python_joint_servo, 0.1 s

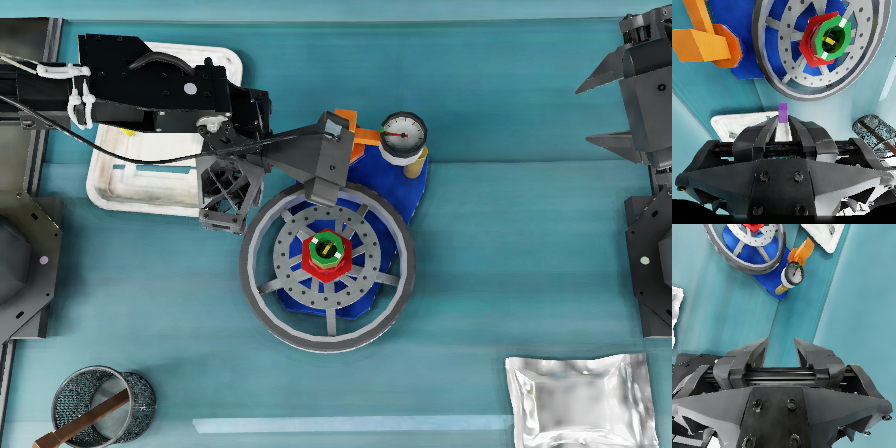R joints -27 -43 43 2 59 -51, 110 -250 234, 23 45 -86, 88 29 38, 44. L joints 12 5 17 0 68 20, 75 112 127, 0 0 -100, -99 17 0, 15. Camera -163 5 775, 28 1 -96, 0 -100 -1
right.servo_j([-0.471, -0.754, 0.757, 0.026, 1.032, -0.884])
right.gripper.move(0.044)
left.servo_j([0.203, 0.089, 0.302, 0.001, 1.178, 0.347])
left.gripper.move(0.015)

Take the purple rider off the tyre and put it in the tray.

right.gripper.move(0.045)
left.servo_j([0.265, 0.024, 0.454, -0.007, 1.096, 0.401])
left.gripper.move(0.000)
